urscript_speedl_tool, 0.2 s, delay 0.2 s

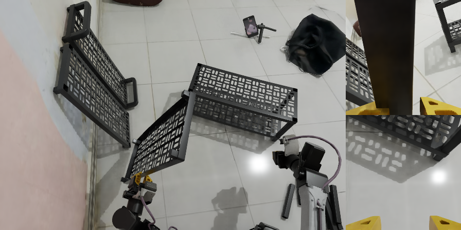R 510 851 348, 7 72 69, 98 -18 9, 34. L -72 807 227, 16 8 98, 90 41 -18, 18. Camera 1100, 4 85 52, 100 -5 0

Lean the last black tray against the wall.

speedl(in_tool([-0.095, 0.065, 0.019, -0.30, -0.01, 0.20]), a=5) # right
rq_move(160) # right
speedl(in_tool([-0.007, -0.066, -0.037, 0.26, -0.10, -0.63]), a=5) # left
rq_move(255) # left
